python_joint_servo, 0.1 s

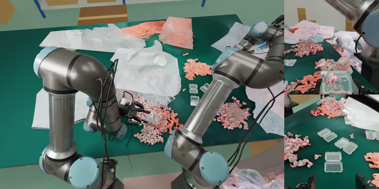R joints 50 -35 43 -52 -79 11, 592 -501 106, -42 60 -68, 82 57 0, 68. L joints 66 -55 147 -211 -160 -121, 284 -4 105, -23 -93 -30, -97 24 0, 53. Camera -114 24 934, 55 -1 -83, -4 -100 -2
right.servo_j([0.877, -0.603, 0.754, -0.913, -1.379, 0.186])
right.gripper.move(0.068)
left.servo_j([1.152, -0.964, 2.565, -3.683, -2.791, -2.106])
left.gripper.move(0.053)

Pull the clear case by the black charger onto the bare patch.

left.servo_j([1.149, -0.955, 2.562, -3.705, -2.796, -2.126])
left.gripper.move(0.014)
